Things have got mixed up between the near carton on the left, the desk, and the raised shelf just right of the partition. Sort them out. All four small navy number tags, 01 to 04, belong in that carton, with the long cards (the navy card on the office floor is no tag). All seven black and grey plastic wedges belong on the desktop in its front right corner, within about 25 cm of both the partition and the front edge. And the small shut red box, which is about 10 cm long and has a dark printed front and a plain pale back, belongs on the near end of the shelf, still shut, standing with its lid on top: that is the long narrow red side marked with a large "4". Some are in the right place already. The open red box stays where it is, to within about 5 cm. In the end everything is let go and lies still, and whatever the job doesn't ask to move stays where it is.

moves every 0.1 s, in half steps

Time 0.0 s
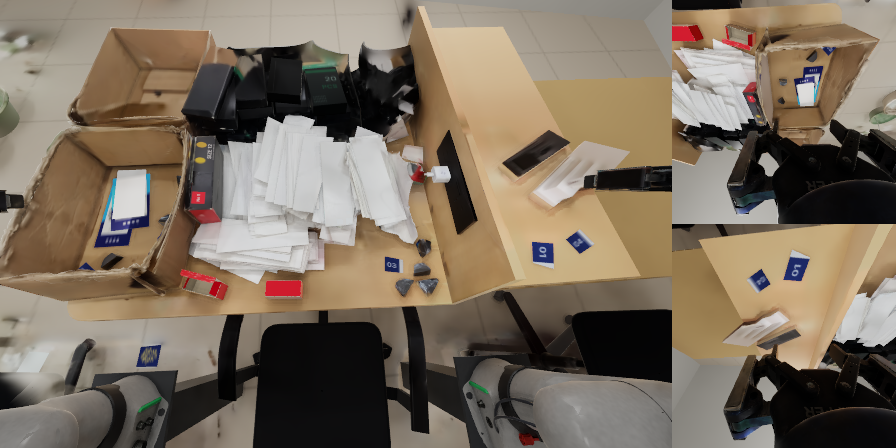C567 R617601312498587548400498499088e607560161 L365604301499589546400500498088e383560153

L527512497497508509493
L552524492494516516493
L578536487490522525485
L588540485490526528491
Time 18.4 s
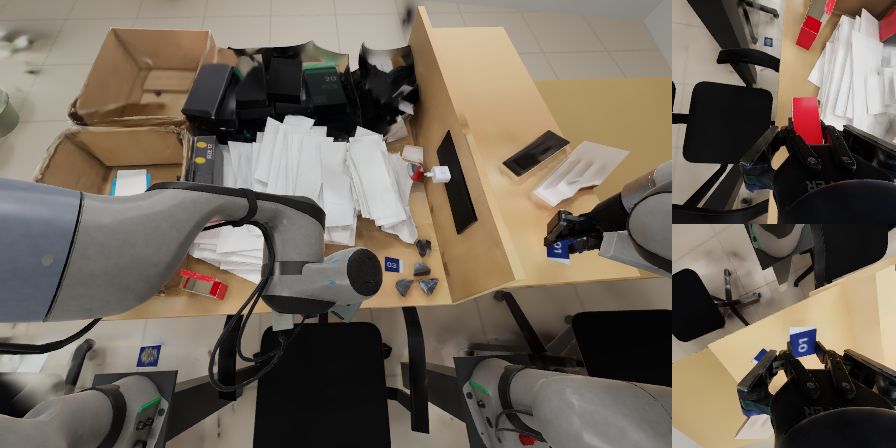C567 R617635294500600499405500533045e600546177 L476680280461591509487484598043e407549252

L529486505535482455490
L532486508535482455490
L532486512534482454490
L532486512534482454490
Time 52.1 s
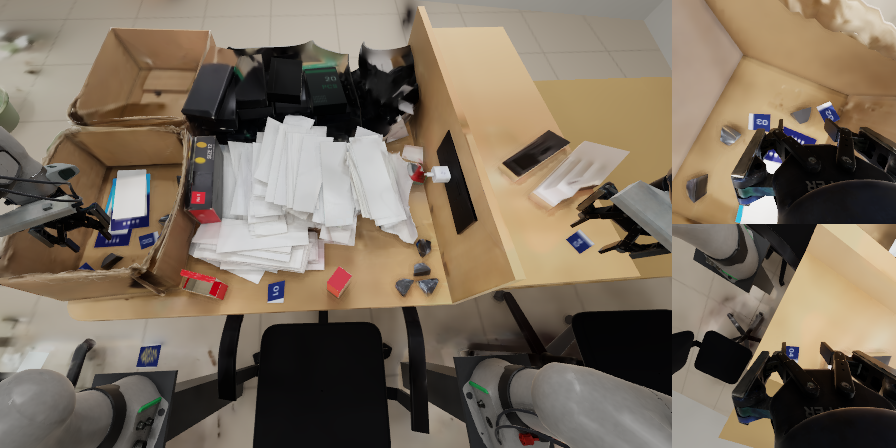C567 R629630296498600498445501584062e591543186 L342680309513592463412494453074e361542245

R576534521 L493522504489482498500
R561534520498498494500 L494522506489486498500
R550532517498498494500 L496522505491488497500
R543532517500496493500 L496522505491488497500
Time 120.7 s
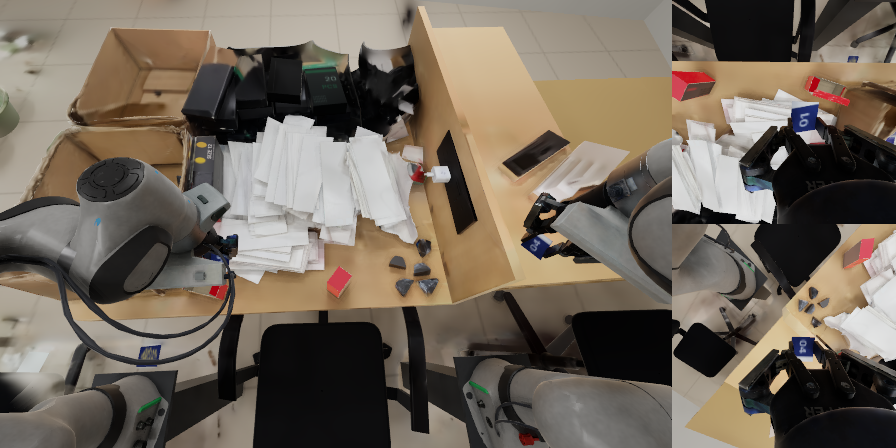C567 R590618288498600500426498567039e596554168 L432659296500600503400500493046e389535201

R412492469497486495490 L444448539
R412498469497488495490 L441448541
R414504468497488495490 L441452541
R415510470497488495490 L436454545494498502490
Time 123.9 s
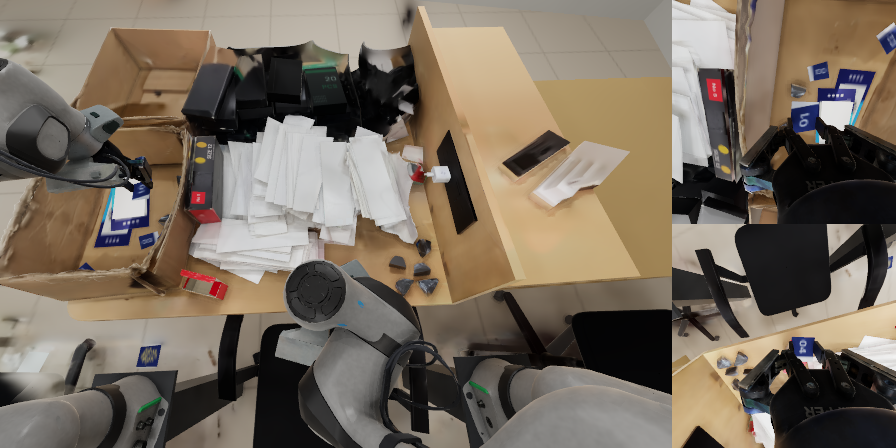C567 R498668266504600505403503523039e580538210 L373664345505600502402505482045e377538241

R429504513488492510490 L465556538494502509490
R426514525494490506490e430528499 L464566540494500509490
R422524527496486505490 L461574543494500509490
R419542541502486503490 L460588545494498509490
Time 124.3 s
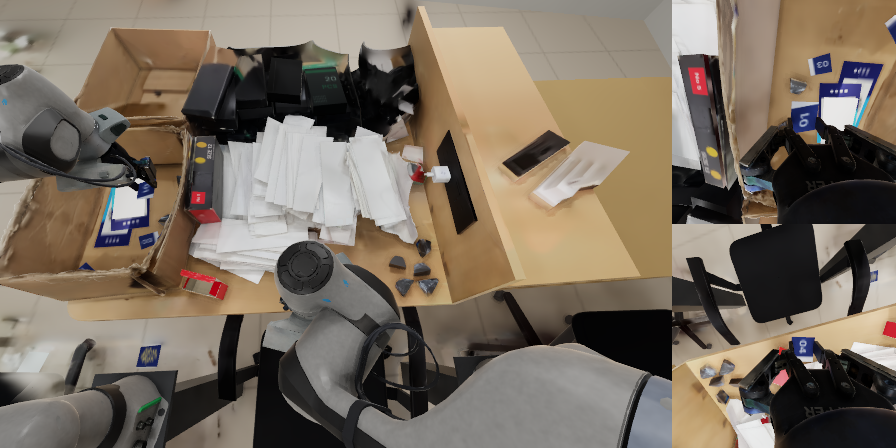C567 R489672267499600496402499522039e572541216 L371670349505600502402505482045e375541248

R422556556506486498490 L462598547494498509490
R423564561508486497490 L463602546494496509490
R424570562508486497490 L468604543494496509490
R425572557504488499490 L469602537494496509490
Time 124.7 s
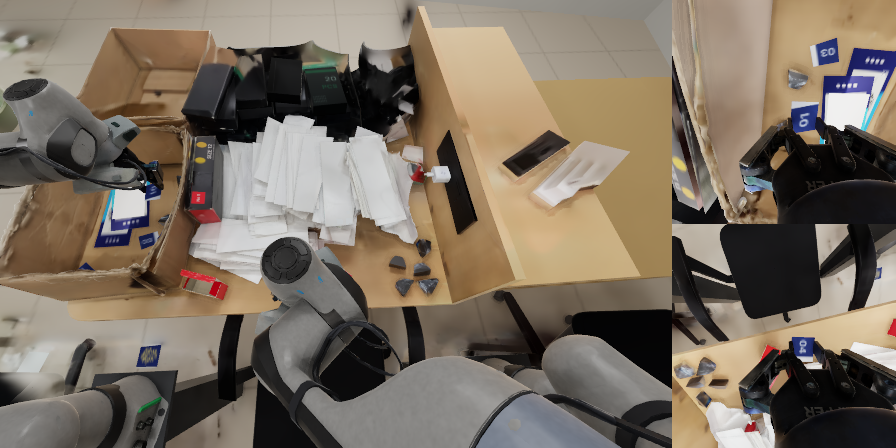C567 R483682274500600499402501519039e558549212 L369681353504600502402505482045e373546256

R426566551503488501490 L472596533494496509490
R436540537501490502490e432560502 L473576525494498509490
R442532529501490504490 L476568521494498509490
R449524517499490506490 L475564517495498511490
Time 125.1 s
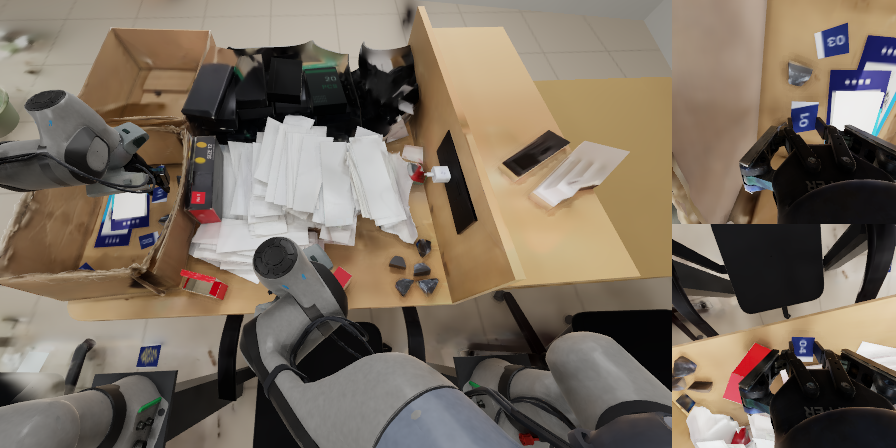C567 R480692279503600501402503518039e547558211 L369688355504600502402505482045e372550262

R451522509497490507490 L477562515495498511490
R453520509497492507490 L477562513494498509490
R453512512498492508490 L479558512494498509490
R454508511498492508490 L479554512494498509490
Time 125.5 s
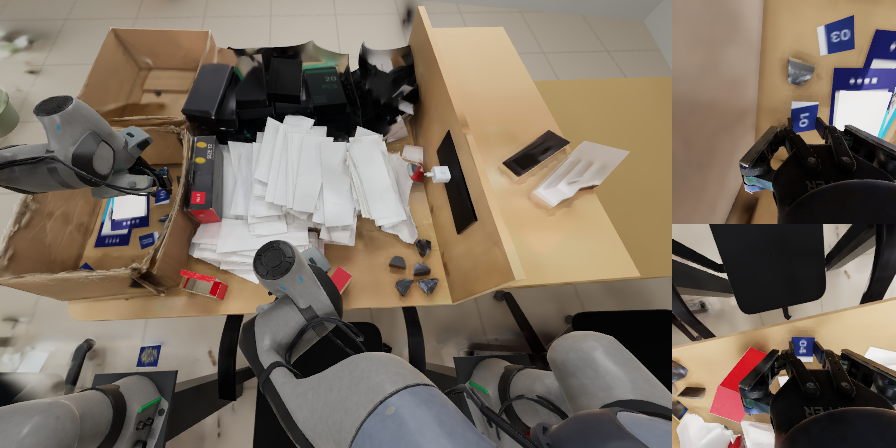C567 R479697279504600500402503517039e544562212 L369692356504600502402505482045e371552264

R454506511498492508490 L478552510494498509490
R455504508498492508490 L478552510495498511490
R455506508498492508490 L478552510495498511490
R455506508499492510490 L479554509495498511490
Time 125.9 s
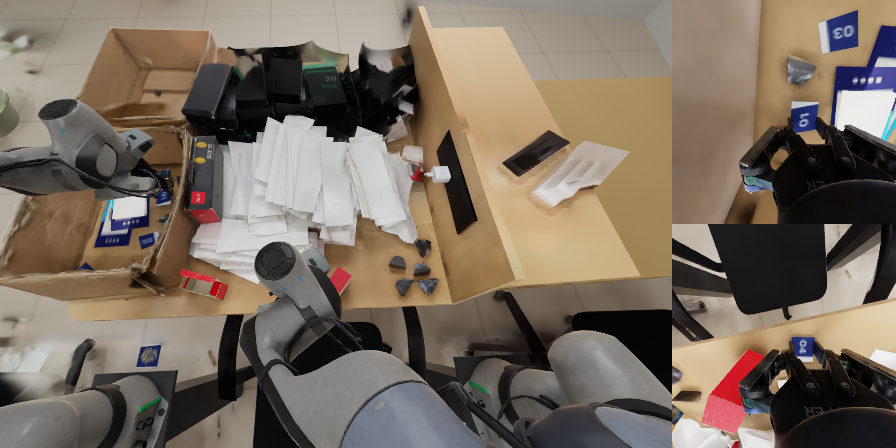C567 R479700279504600500402504517039e542563212 L368694356504600502402504482045e371553266

R455502508499492510490 L479550509494498509490
R455496508498492508490 L479546509494498509490
R457494507498492508490 L479540509494498509490
R458494506498492508490 L479538509494498509490
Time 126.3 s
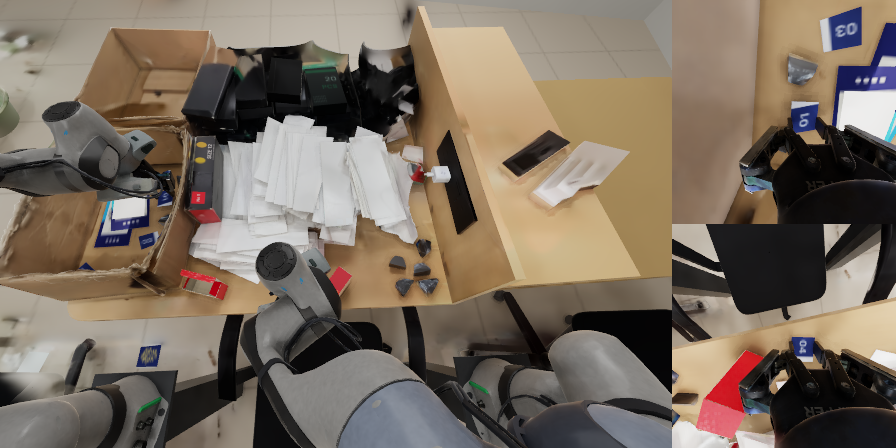C567 R479701280503600500402503517039e542564212 L368695356504600502402504481045e371554267

R458494506498492508490 L478536507494498509490
R458494506500492507517 L480538506494498509517
R458494506500492507517 L483536504496498508517
R464494507499494506517 L489528502496500505517
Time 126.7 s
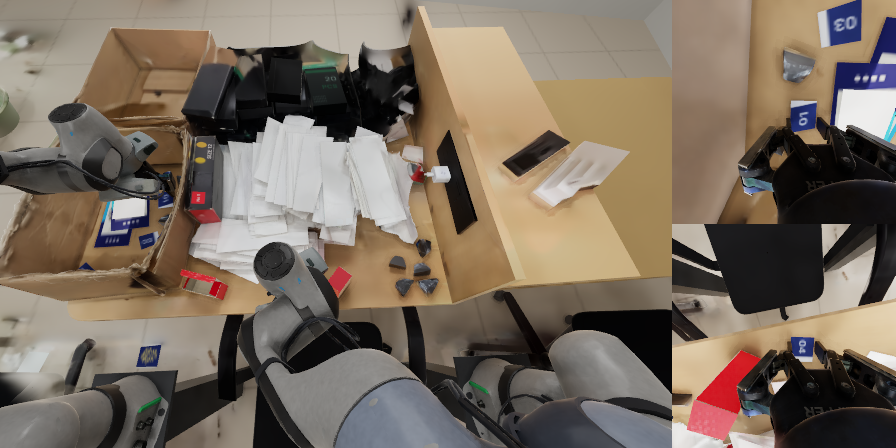C567 R477701280502600500401502516045e541564213 L366698357501600501402501480050e371556269

R474492505499496506512 L496516501497500502512
R486492504 L498504501
R496494501 L499496498
R501494497 L499492496
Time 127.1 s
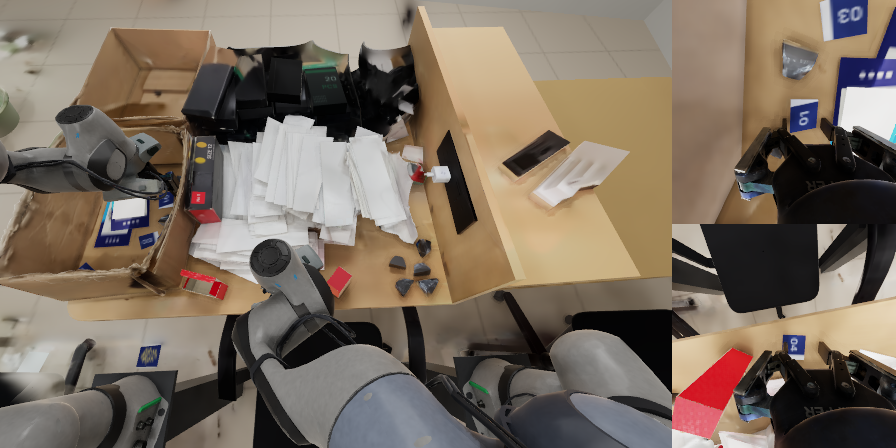C567 R473700281499600500401499514057e540565214 L366701358500600500402500480062e371558271

R504496495 L500494493
R504496495 L500494493
R504496495 L500494493
R504496495 L500494493
R504496495 L501494494
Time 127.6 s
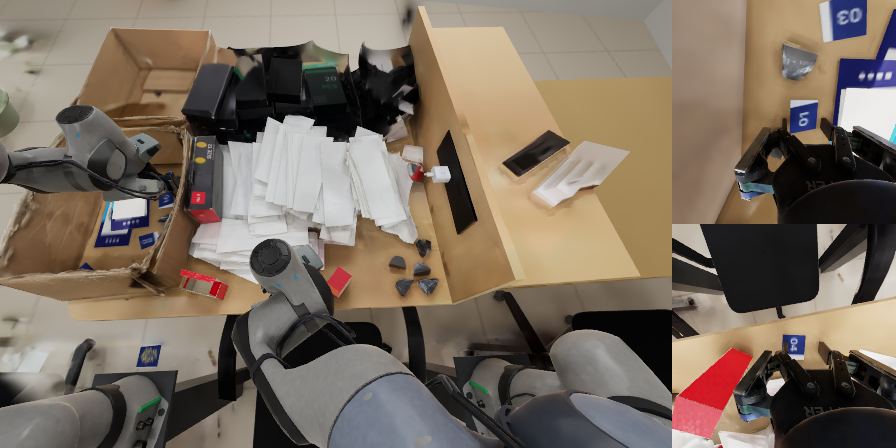C567 R473700281499600500401499514057e540565214 L366701358500600499402500480062e371558271

R504496495 L499494496
R504496495 L499494496
R504496495 L499494496
R504496495 L499494496
R504496495 L499496496
R504496495 L501498494
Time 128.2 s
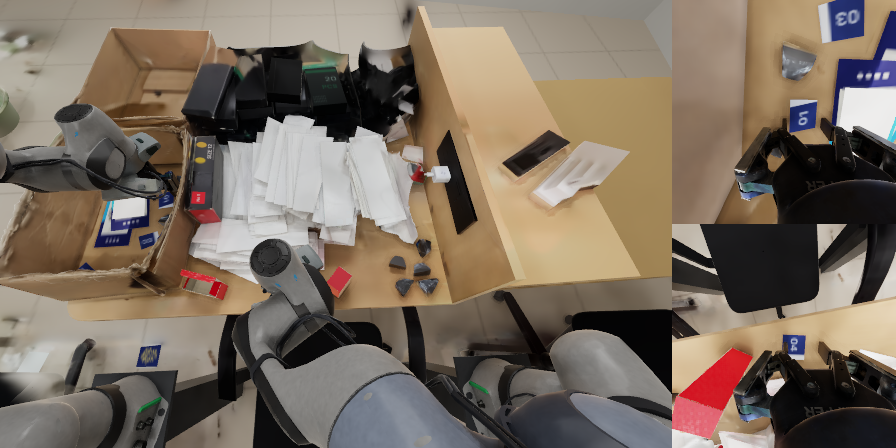C567 R473700281499600500401499514057e541565214 L366700358500600499402500480062e371557270

R504496495 L501500494
R501496494 L501500494
R501496494 L501502494
hold
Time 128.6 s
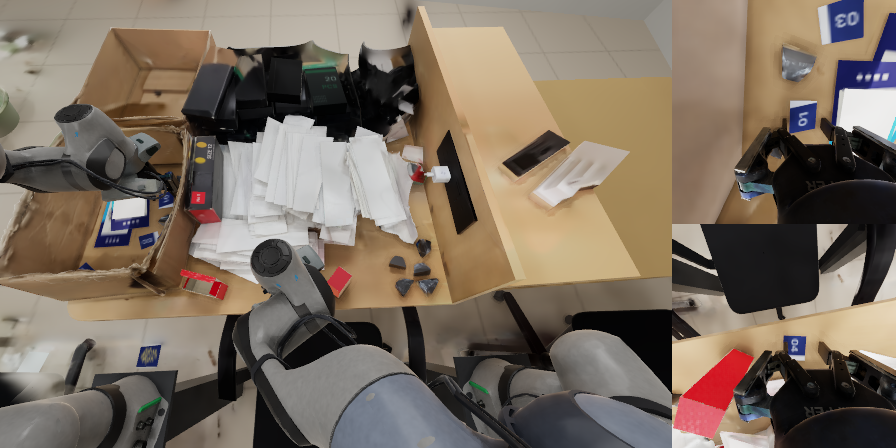C567 R474700280499600499401499514057e541565214 L366700357500600499402500480062e371557270

hold
hold
hold
hold
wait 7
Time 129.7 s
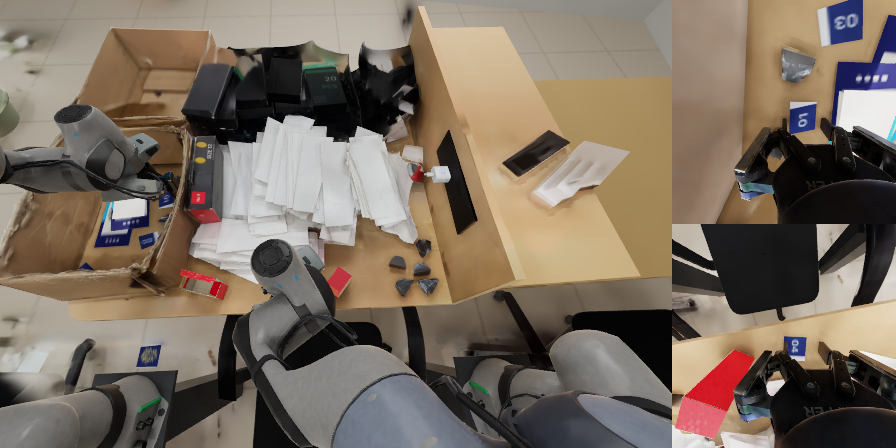C567 R474700280499600499401499514057e541564214 L366700357500600499402500480062e371557270

hold
hold
hold
R499470503 L501482502
R499438503 L501464502
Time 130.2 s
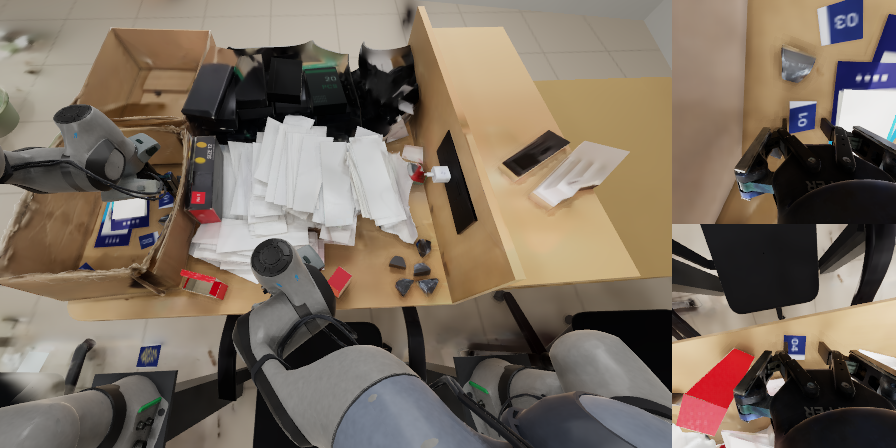C567 R474699281499600500401499514057e542563213 L366700357500600500402500480062e371556270

R510414501496508501505 L501452494500504500500
R523398495491518504505 L503446483499506498500
R532404491487522506500 L502450474496508498500
R549408491482530509507 L504448459496516493500
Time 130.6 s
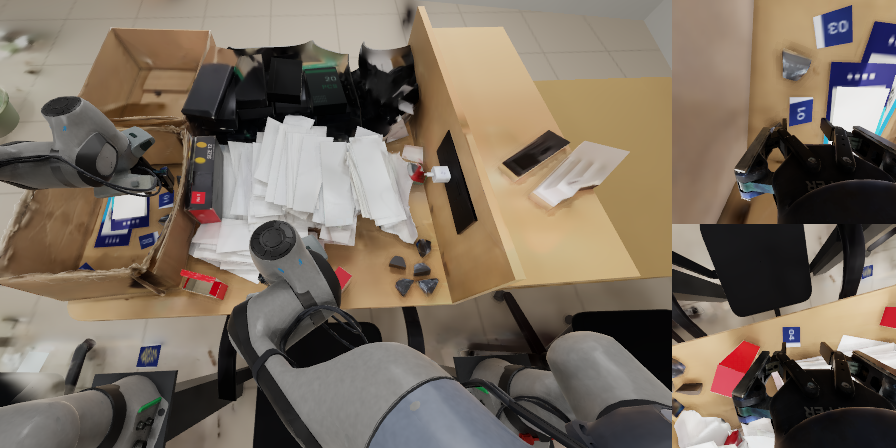C567 R474686282495600497403496522062e548557213 L366693357500600501402500482062e371553266

R561412491477536513507 L505446446494522492500
R576420495473540513512 L511452433495526489500
R583426498469542515506e606424545 L516456422496530486500
R563448494476530511506e583446534 L519470437496522486500
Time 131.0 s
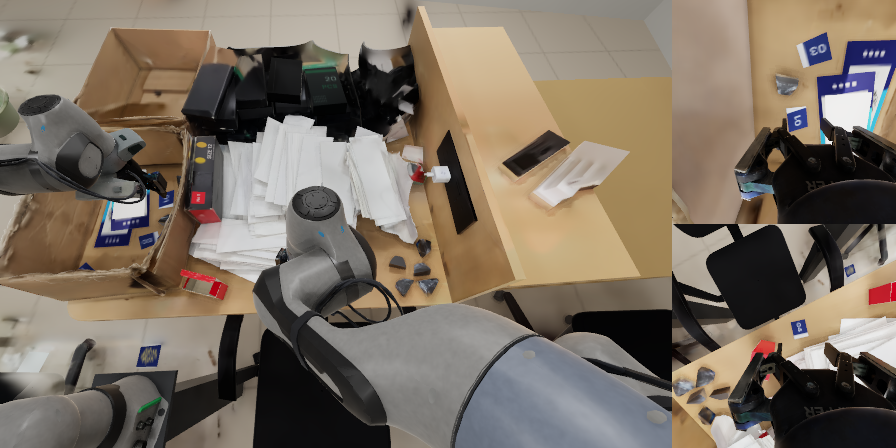C567 R485674284487598487409493541074e560547218 L366687349503600500400503494062e370548259

R563460497474528512506 L524478439497520485500
R562470500473530513506 L528484441497522485500
R553478504477526513505 L527488451498520487500
R556480509476526514500 L530492454499518488500
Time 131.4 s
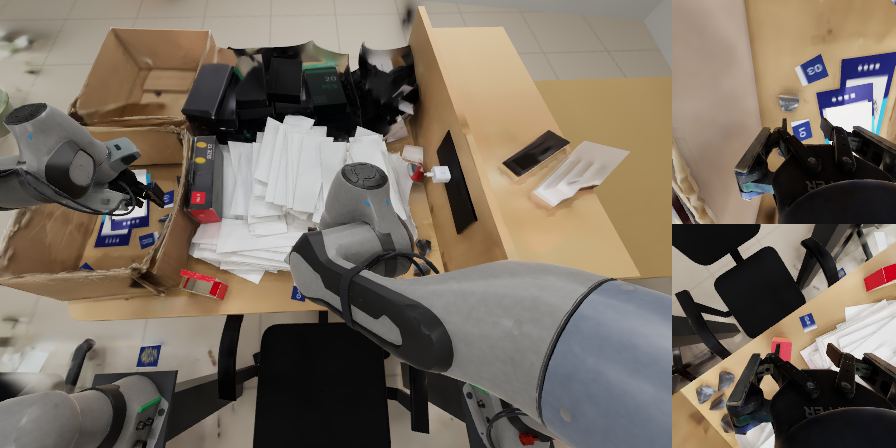C567 R495671286480596479416494553080e570541224 L368686341507600499400507504062e370544253

R552480509476524514500 L530492461501516490500
R548482511477524513500 L531494467502514489500
R539482512479520512500 L527494475502512489500
R530488509482516512500 L519494485503508491500
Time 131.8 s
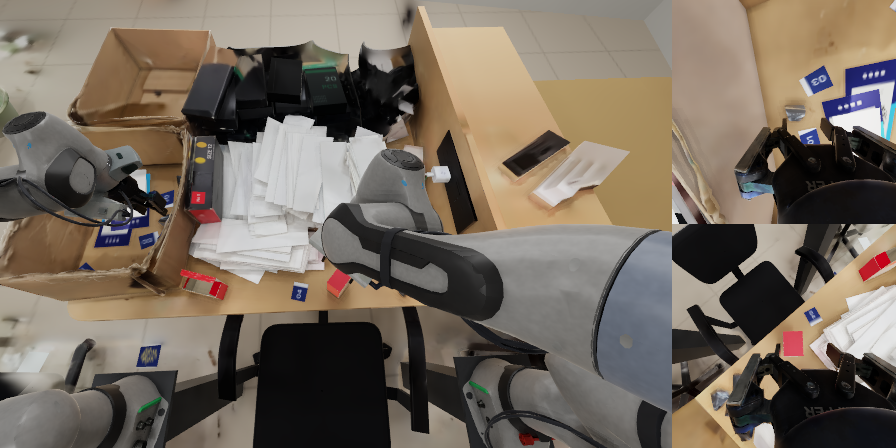C567 R503669288473592472423497563080e577539229 L371686336509600497401509510062e371543251

R522494507483514511500 L513492494503504493500
R516500506487510509500 L511490502503502493500
R514504507490508507500 L511490505503502493500
R513504508493506507500 L511490505503502493500
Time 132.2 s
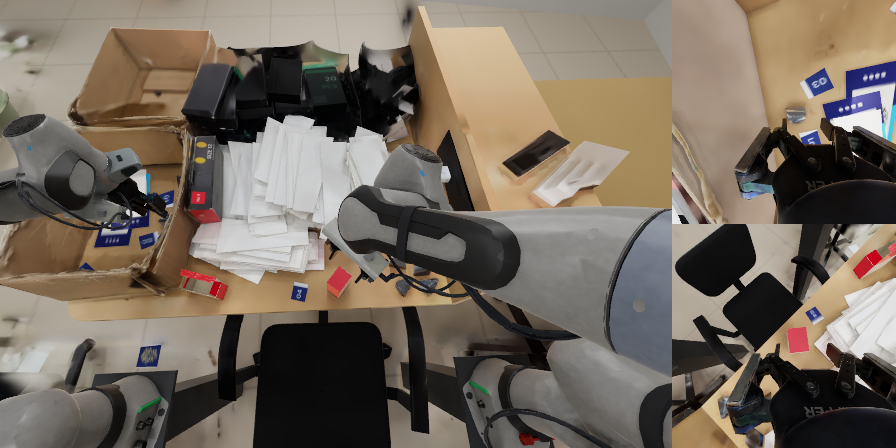C567 R507669289468589467427499568080e579538231 L372686335509600497401510511062e371543250

R511506509494506506500 L511490505503502493500
R511508509493506504500e484506501 L508492504
R511506509493504504500 L505494504
R509506511 L503496501
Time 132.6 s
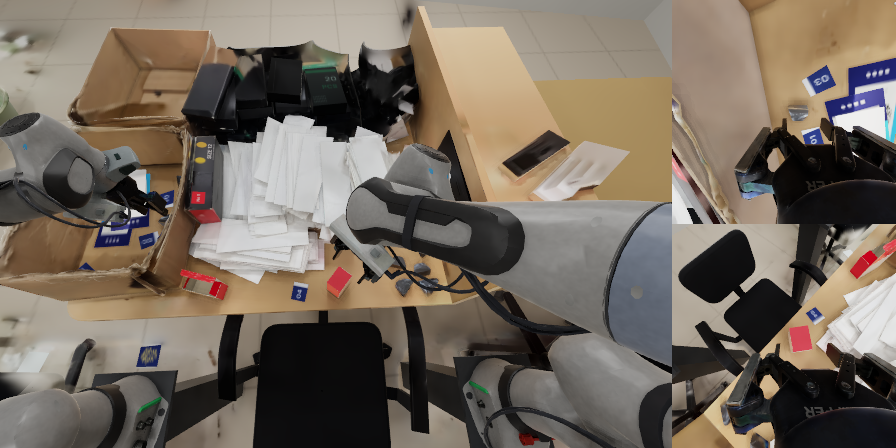C567 R508670288465587464429500571080e579538232 L372685336511599499401512512062e372542249

R506506513
R503508512
R501508512
R501508512
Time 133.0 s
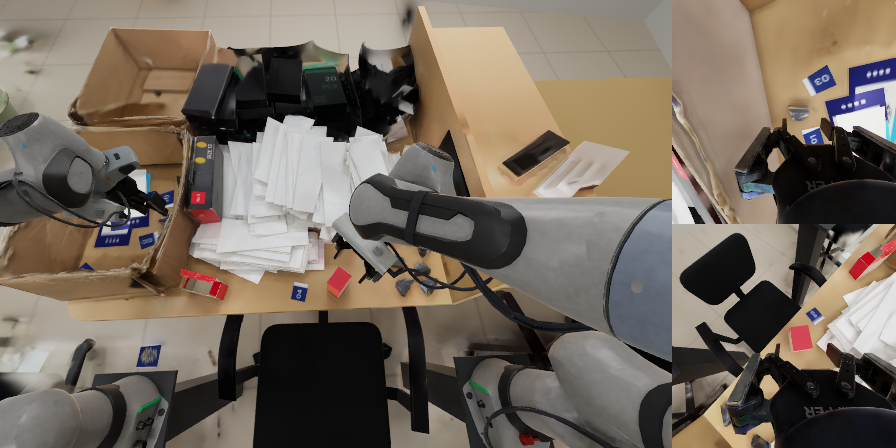C567 R509670289463585464430500571080e579538232 L373685336512599499401512512062e372542249

R501508512
R499508510
R498506508
R496504505
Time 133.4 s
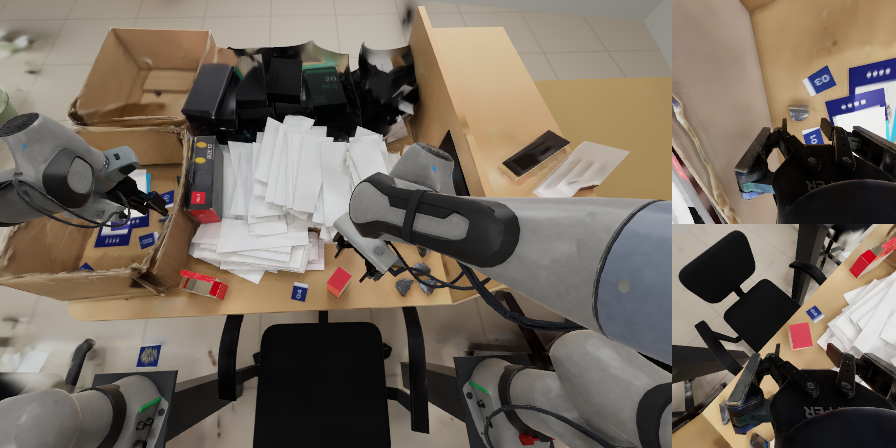C567 R510671290464586464429500571080e578539232 L373685336512599499401512512062e372542249

R496500505
R497498502
hold
hold
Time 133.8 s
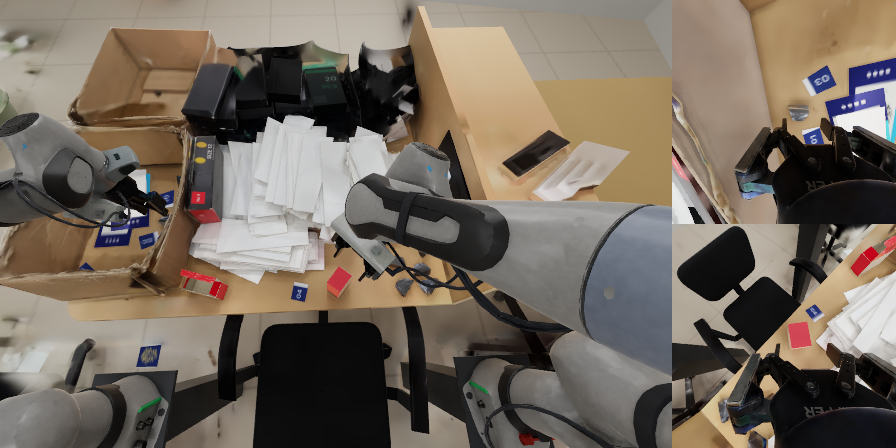C567 R509671290465587465429500570080e576539231 L373685335512599499401512512062e372542249

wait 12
R501498497
R499498496
R499498496
R499498496
hold
hold
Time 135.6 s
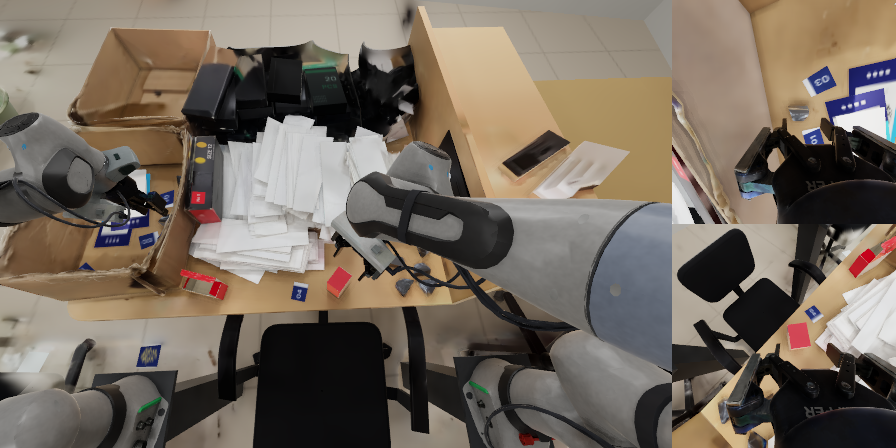C567 R509670290464586464429500571080e577539232 L373685335512599498401512512062e372542249

hold
hold
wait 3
R487516492502486499490 L504524502
R474532479502472499490 L507546500
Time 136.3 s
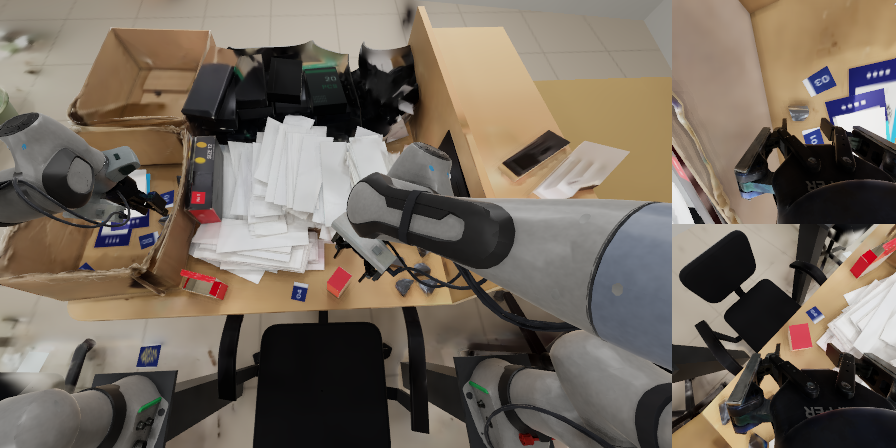C567 R509670288464586463428500569075e576539232 L373685335512599498401512512062e372542250

R467554472502474499490 L510566501
R467578476505480497500 L511584502
R480588487506488494500 L511586505
R487590494506490491500 L510580508
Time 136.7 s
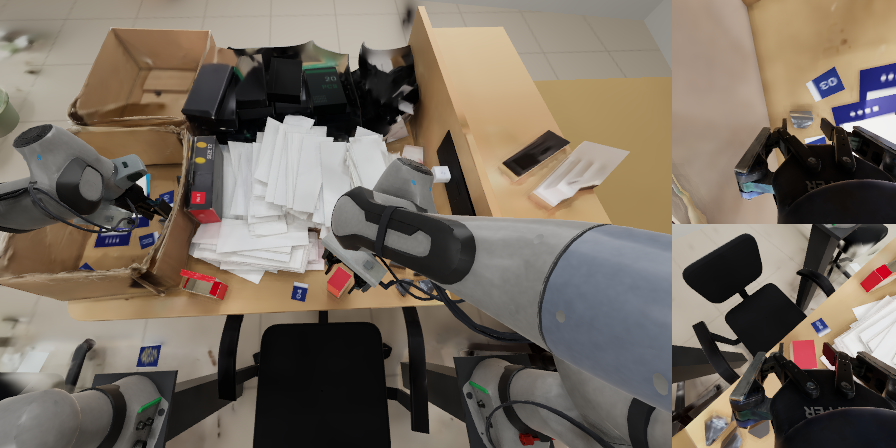C567 R503676282465584459423499564070e570542230 L374693334513599497402514511062e370545254

R496570508506492491500 L508560509
R497548517506494494500 L505540511
R496532519505494497500 L502524513503502505460
R496522519503494498500 L500518514503502505460
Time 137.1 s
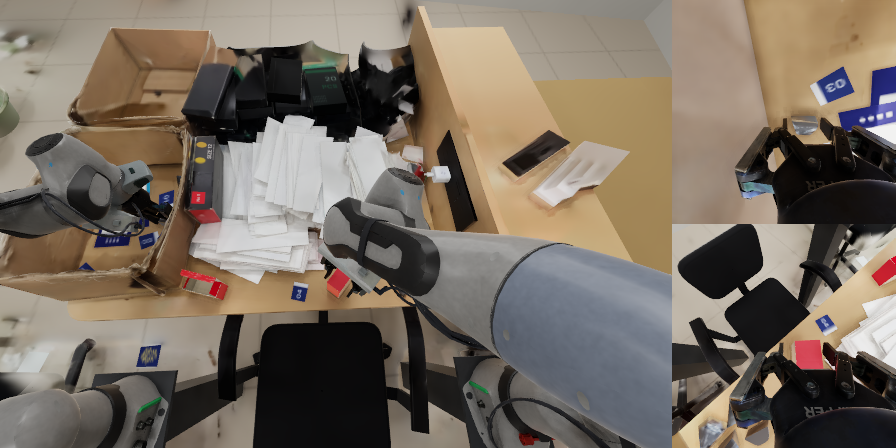C567 R503681281467586460423500563070e564544229 L375697334514599497402514511053e369547257

R497520517 L500516514503502505460
R498520516 L498518511502500503460
R499522513 L498518508499498503461
R501522509 L497518507499498503461
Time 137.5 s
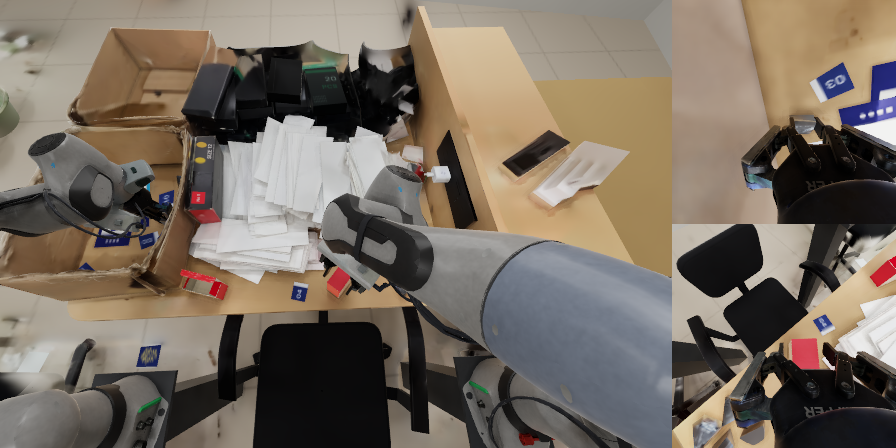C567 R503682283468586460422499562070e562546229 L375697335512599499402513513039e369547257

R503518505 L496518505498498501461
R502510503 L496518505
L498518504
R500494500 L498518504
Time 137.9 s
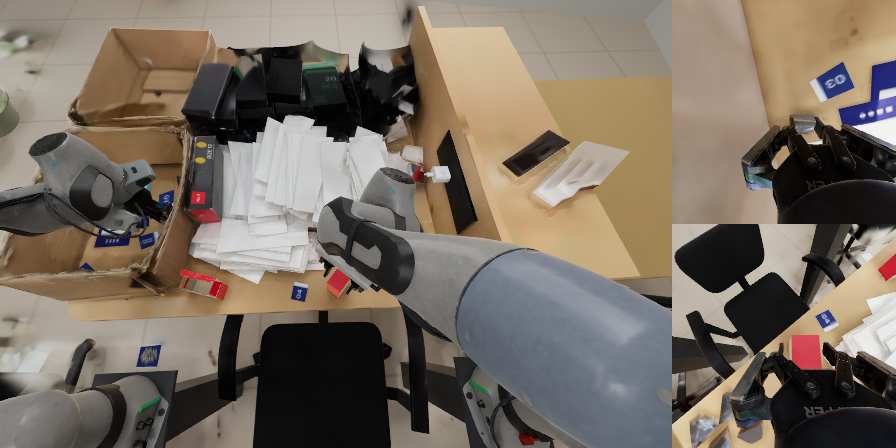C567 R503685283470587460421501561070e559548228 L375697335512599499402512513039e369547257

R499490498 L498518504
R501490497499502503460 L498518504
R501490497499502503460 L498518504
R501490497499502503460 L498518504
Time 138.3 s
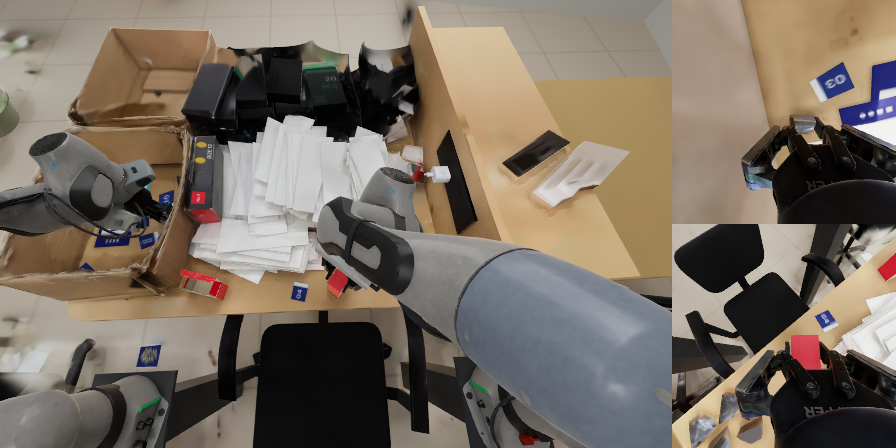C567 R503684284470587460421501561043e559548228 L375697335512599499402512513039e369547257

R501492497499502503460 L498518504
R499492496499502503465 L498518504
R500494493499502503467 L498518504
R500494493499500503467 L498518504
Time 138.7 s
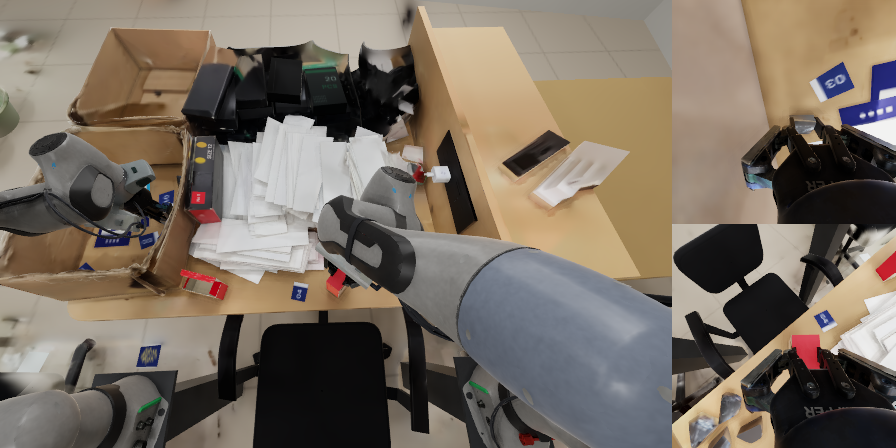C567 R503684284469587460421500561033e559548228 L375697335512599499402512513039e369547257

R501494494498500501467 L498518504
R502496496 L498518504
R502498496 L498518504
L498518504
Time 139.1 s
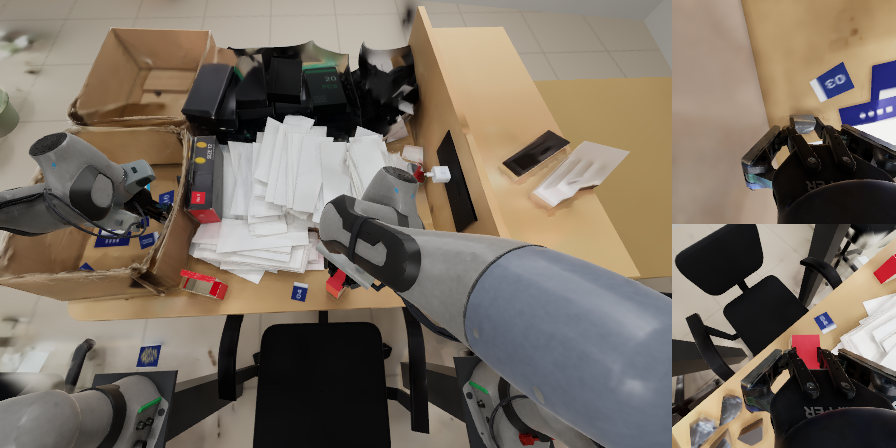C567 R503683283468586460421500562033e560547229 L375697335512599499402512513039e369547257

L498518504
L498518504
L498518504
L493488504
L489458505
L488438503
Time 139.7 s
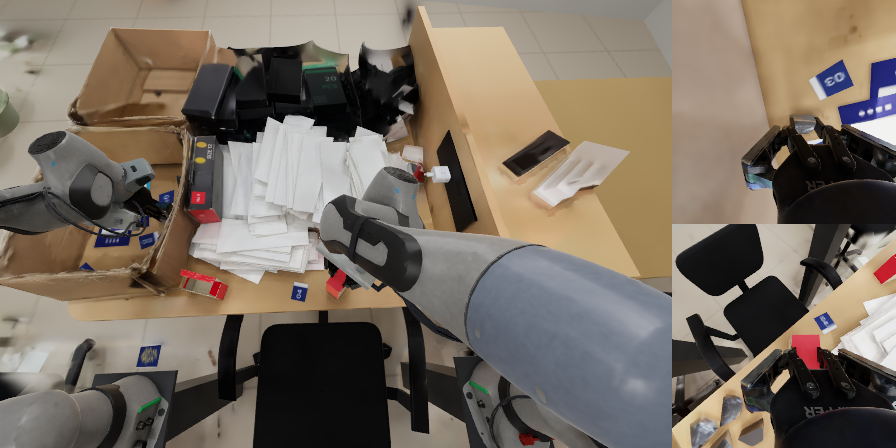C567 R503683283468586460421500562033e561547229 L375696336512599499402512513039e370546256

R501472502 L484402498
R501442502 L481372493
R501414502 L481352489
R496394498 L483344485
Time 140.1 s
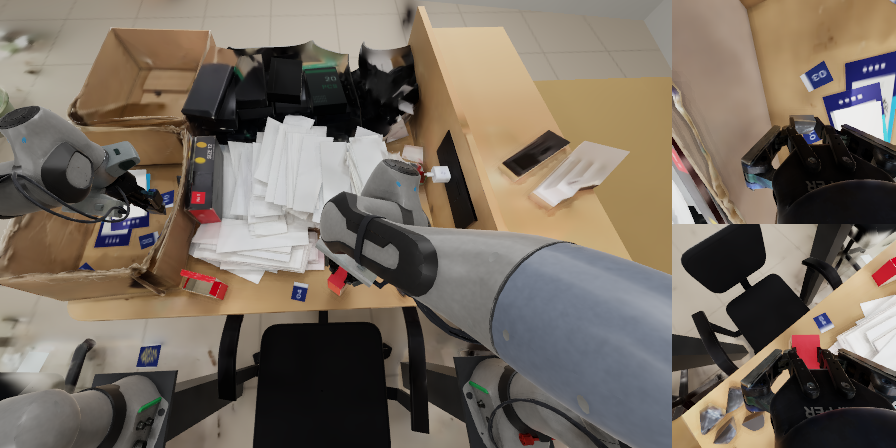C567 R503677284471587461420500560033e565544228 L371681338510599498401510513039e372542249

R496418493e588458506 L493384483
R496448491498506504490e561474505 L501430483
R502480489 L506470484
R506500494 L508492483498500494490
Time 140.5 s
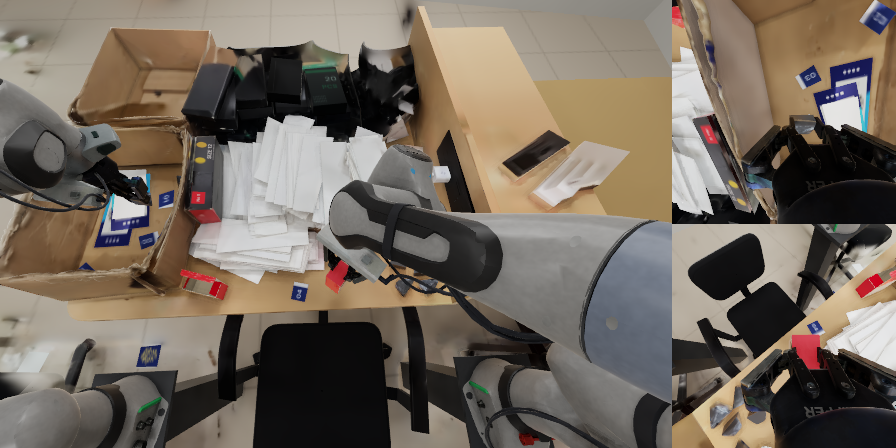C567 R503668283467586460421498561033e575539229 L370670338509600499401509512039e375538241

R504504495 L508498483497500492490
L508498483497500492490
L504496485
R498498504 L502496489
